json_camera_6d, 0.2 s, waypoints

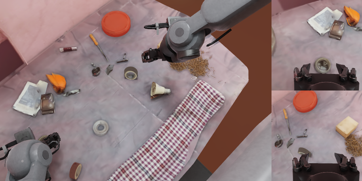R 64 -109 1005, -23 10 97, 96 -11 24, 73. L -314 172 941, -24 -1 97, 88 -42 22, 73. Camera 968, 0 -45 -89
{"right": {"position": [0.064, -0.109, 1.005], "rotation": [-0.131, -0.989, 0.071, 0.965, -0.111, 0.238], "gripper": 0.073}, "left": {"position": [-0.314, 0.172, 0.941], "rotation": [-0.409, -0.906, -0.106, 0.880, -0.423, 0.216], "gripper": 0.073}}

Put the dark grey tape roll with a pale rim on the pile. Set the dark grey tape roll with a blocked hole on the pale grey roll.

{"right": {"position": [0.039, -0.096, 1.014], "rotation": [-0.138, -0.988, 0.072, 0.965, -0.118, 0.233], "gripper": 0.072}, "left": {"position": [-0.315, 0.172, 0.941], "rotation": [-0.408, -0.907, -0.106, 0.880, -0.422, 0.219], "gripper": 0.072}}
